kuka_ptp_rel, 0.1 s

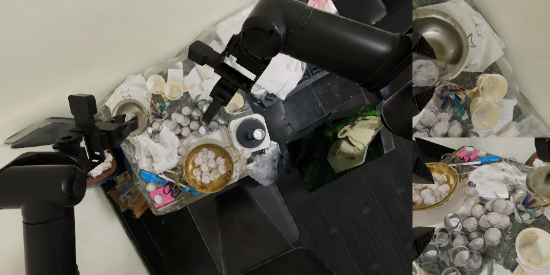R joints -58 -25 69 -63 -77 76 21, 393 -60 160, -28 53 -80, 43 -68 -59, 57. L joints -29 33 -33 -88 32 66 -17, 500 183 130, 31 -37 -88, -55 -82 15, 36. Camera 331 -23 762, 1 1 -100, -44 -90 -1

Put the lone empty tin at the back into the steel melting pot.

R: PTP_REL {A1 -1.05, A2 0.27, A3 2.47, A4 -3.52, A5 2.58, A6 0.20, A7 -1.16}
R: GRIP(57.4)
L: PTP_REL {A1 -2.82, A2 -2.78, A3 -2.47, A4 5.34, A5 -2.50, A6 1.31, A7 1.34}
L: GRIP(25.6)
